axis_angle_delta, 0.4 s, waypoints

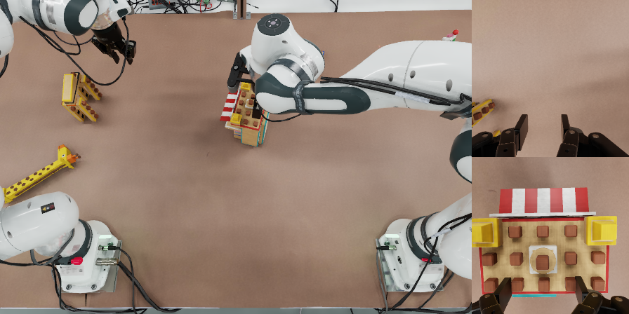R 406 -47 187, 0 1 -100, 97 -26 0, 77. L 582 418 203, -1 0 -100, -19 -98 0, 44. Camera -89 23 1038, 35 1 -94, 0 -100 -1

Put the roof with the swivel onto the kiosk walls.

right position: 0.0 0.0 -1.0; rotation: -0.38 0.87 -0.30 0.2; gripper: 3.6
left position: 0.0 0.0 0.0; rotation: 0.47 -0.01 -0.88 0.1; gripper: 4.3
